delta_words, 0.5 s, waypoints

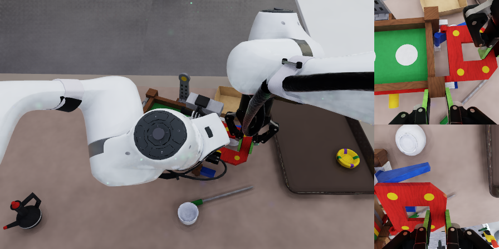R 155 626 429, -8 95 -29, 94 -2 -33, 26. L 23 603 394, 18 86 47, 93 0 -37, 28. Camera 743, 0 78 63, 100 0 0

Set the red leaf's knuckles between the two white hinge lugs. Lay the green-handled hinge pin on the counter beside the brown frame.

R right 4 up 1 tipaway 0 close 25 L right 1 tipaway 0 close 23
